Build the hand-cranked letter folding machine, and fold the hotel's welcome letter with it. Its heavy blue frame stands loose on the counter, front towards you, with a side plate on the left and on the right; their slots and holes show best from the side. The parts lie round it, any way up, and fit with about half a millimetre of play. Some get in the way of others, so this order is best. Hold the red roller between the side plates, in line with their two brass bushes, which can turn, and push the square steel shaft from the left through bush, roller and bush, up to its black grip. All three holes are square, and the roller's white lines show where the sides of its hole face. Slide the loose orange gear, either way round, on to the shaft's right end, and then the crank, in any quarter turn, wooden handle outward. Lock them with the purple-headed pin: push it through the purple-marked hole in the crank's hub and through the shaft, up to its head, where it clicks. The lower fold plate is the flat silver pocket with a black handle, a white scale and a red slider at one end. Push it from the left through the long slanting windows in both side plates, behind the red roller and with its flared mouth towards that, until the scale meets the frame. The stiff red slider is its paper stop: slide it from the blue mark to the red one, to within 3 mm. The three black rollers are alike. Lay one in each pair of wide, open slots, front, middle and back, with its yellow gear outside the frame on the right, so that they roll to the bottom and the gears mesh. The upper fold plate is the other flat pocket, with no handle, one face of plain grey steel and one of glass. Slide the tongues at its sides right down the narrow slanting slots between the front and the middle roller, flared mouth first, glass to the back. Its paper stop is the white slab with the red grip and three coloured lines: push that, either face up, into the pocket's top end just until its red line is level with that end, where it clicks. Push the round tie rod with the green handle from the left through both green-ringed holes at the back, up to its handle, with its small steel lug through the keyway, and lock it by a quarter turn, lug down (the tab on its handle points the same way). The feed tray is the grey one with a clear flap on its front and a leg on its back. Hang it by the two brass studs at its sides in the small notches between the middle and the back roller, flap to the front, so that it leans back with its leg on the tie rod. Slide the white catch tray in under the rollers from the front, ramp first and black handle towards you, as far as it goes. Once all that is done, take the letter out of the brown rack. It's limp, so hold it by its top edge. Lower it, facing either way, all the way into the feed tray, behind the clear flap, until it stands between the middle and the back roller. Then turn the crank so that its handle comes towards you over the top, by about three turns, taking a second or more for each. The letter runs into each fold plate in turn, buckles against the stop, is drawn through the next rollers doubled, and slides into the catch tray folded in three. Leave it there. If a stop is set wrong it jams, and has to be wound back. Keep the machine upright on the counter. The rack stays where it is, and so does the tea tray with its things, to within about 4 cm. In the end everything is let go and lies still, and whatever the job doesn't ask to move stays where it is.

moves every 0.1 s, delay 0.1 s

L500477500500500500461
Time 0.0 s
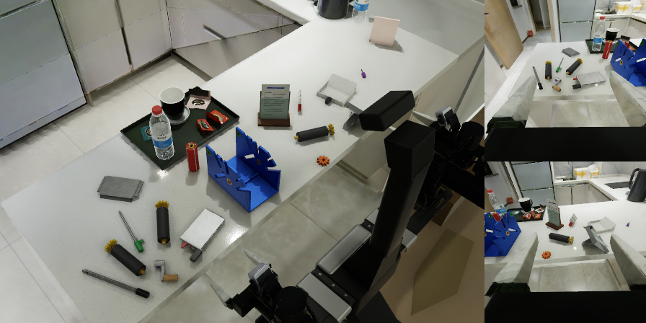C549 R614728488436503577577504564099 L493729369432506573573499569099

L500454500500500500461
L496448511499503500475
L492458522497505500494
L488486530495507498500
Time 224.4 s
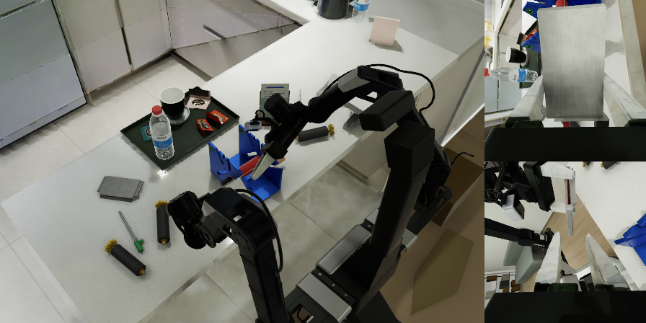C549 R506741444439541432481575563033 L485749428523553581551565443073

R499501497
R499501499
R499501498
R500502499
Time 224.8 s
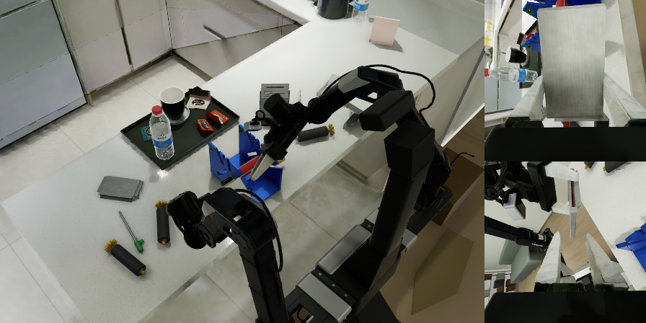C549 R506740443439541432478574564033 L485749428523553581551565443073

R500503498
R500502498
R500502499
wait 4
R493505492
R487508486
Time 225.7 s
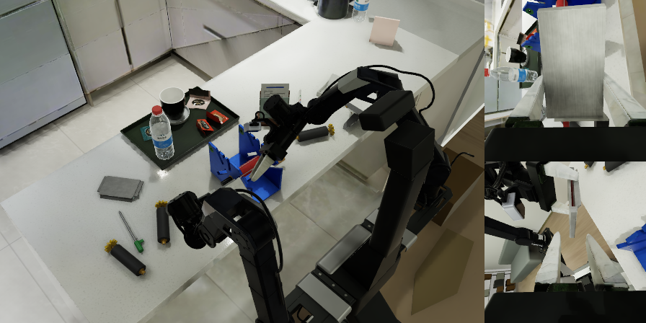C549 R505741442439541433479573564033 L485749428523553581551565443073

R485510482
R487507486
R489504490
R494500495
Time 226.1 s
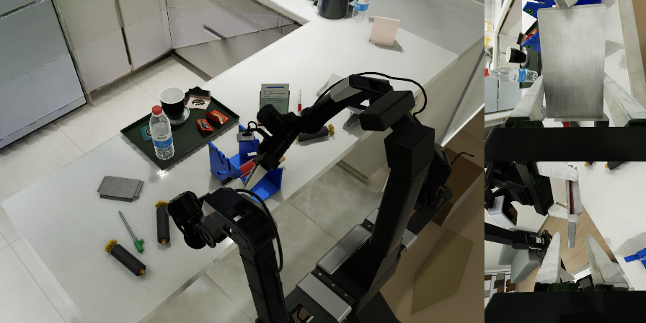C549 R500745437439542432479574564033 L485749428523553581551565443073

R495500495
R494500495
R494502493
R495502493
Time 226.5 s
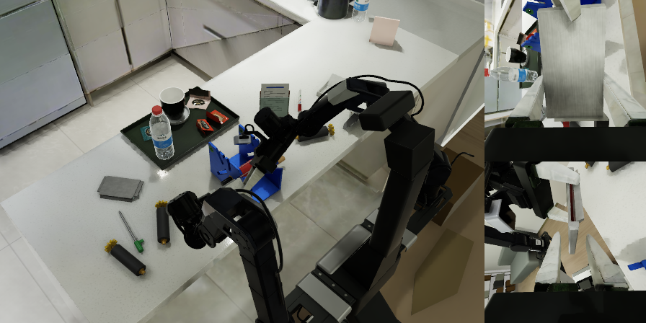C549 R499746435439542432479574564033 L485749428523553581551565443073

R495502494
R494501495
R495500497
R497499498
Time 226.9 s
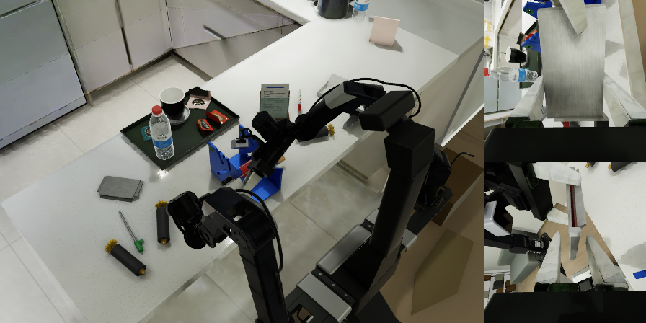C549 R497747433439542432479574564033 L485749428523553581551565443073

hold
hold
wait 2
R500499500499499500466
R500499500500499500466
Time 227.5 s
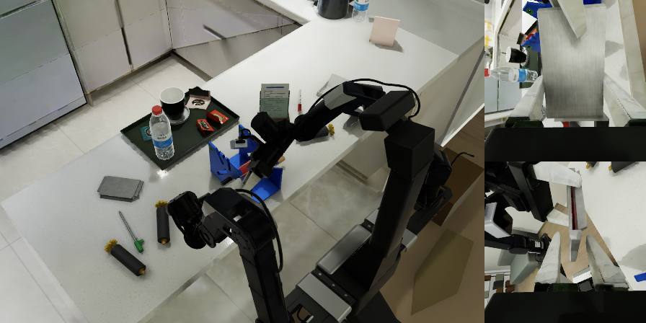C549 R497747433439541432478574564025 L485749428523553581551565443073

R500500501500500500482
R500500500500500500490
R501500500500500500490
R501500500500500500490
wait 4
L500501500500500500518
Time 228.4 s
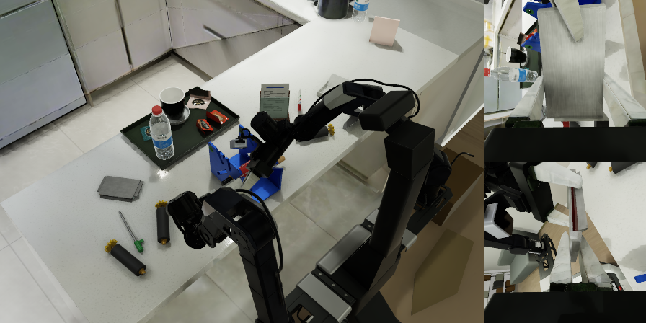C549 R496747433439541432478574564011 L485749428523553582551565443073

L500501500500500500518
L500501499500500500512
R499497500 L500502499
R499497500
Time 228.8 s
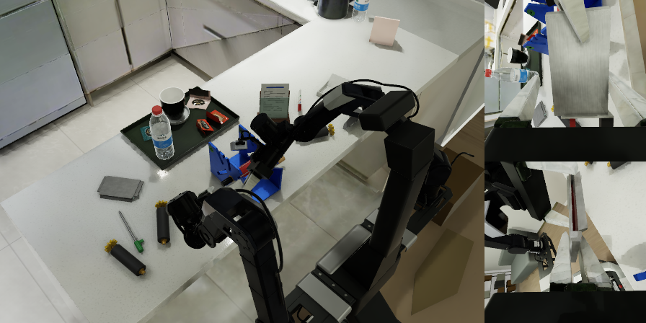C549 R497749433440542432480574564011 L485749429523552582550566444089

R499497500
R499497500
R499497500 L497493488
R499497500 L493486477
R499498500 L490481472
L489479473
L492487483
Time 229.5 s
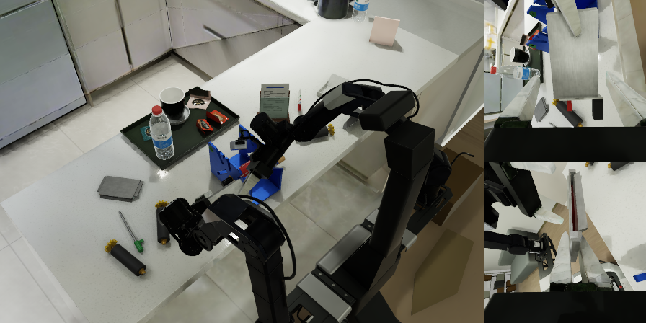C549 R497748433440542432479574564011 L483743419525552582549566443089

L495495494
hold
hold
hold
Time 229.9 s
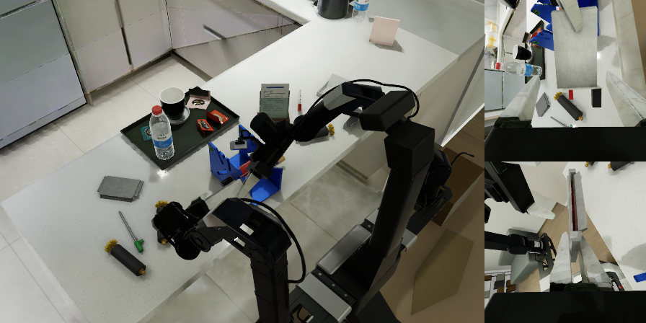C549 R497748433440542432479574564011 L482741418523552582550566444089

R500501501506498505490 L499500499496495494460
R500502501512497510490 L498500499493490488460
R500502501513497511490 L497499500493488487461
R501501498513497512490 L497498500493489487480
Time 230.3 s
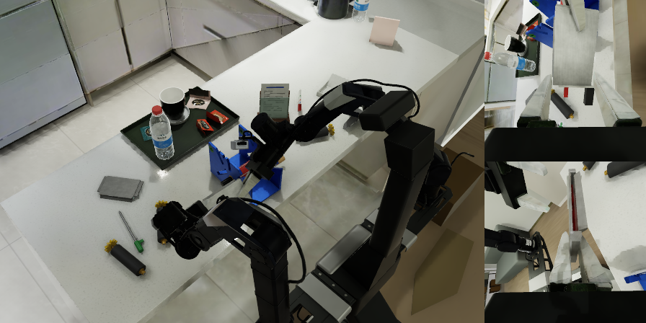C549 R496749434438544435471564571011 L481742417522554581563556446049

R500501499514497512490 L498499500493489487493
R501501499514497512490 L498499500493489487500
R500501499513497512490 L498499500493489487500
R500501499513497512490 L498498500493489487500
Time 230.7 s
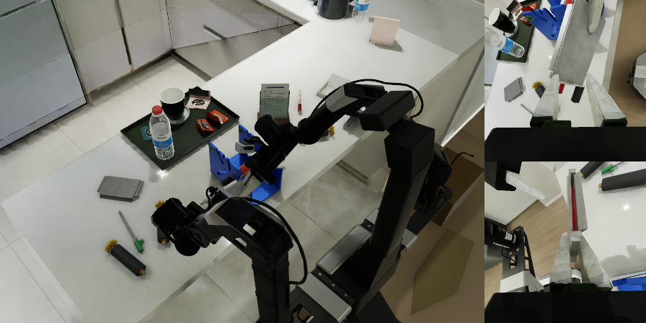C549 R496750434432545442456539581011 L480742417520559578583533454036

R501502499514497512490 L498498500493488488500
R501501499514497512490 L498499500493488488500
R501501499513497512490 L498498500493488488500
R500501500513497512490 L498498500493488488500
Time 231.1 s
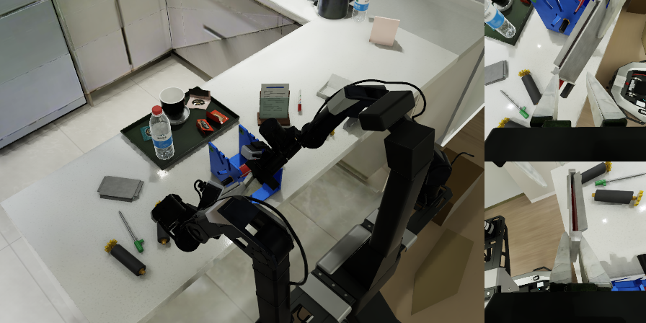C549 R496751434428544447448517584011 L479741417518562576593514466036

R500502500514497512490 L498498500494488488500
R500502500514497512490 L498499500494488488500
R501501499513497512490 L498499500493487488500
R501501499513497512490 L498499500493487488500
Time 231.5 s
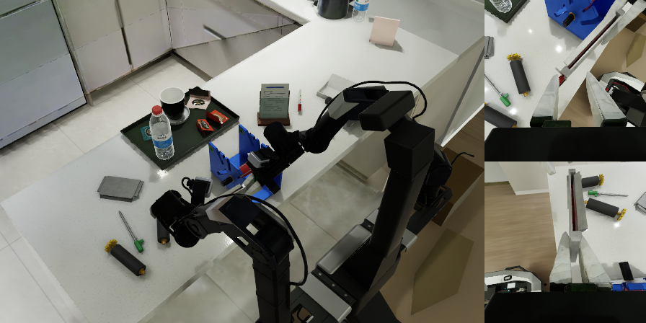C549 R496751435423542451443490582011 L478741416516566573599493484036

R501501499514497512490 L498499500494487489500
R500501499514498512490 L498499500494487489500
R501501499507499507490 L498499500494487489500
R501502499 L498499500494487489500
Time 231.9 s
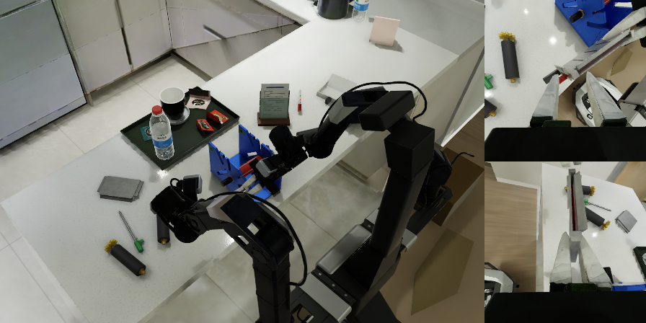C549 R496751435419537456444466575011 L477741416514570570597475505036

R500503500 L498499500494486489500
R500502500 L498500500494486489500
L498500500494486489500
L498500500494486489500
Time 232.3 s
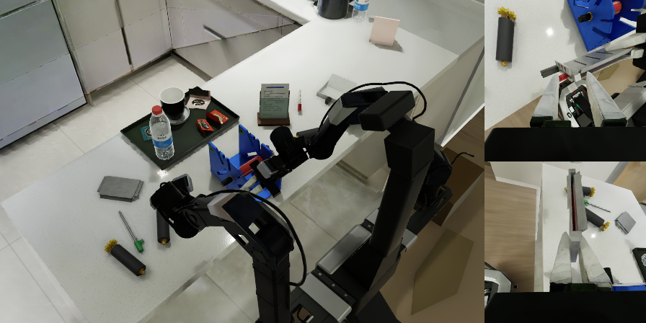C549 R496752434418537455444465575011 L476740416511574567586459530036

L498500500494486489500
L497500500494486490500
L497500500494486490500
L498499500494485490500
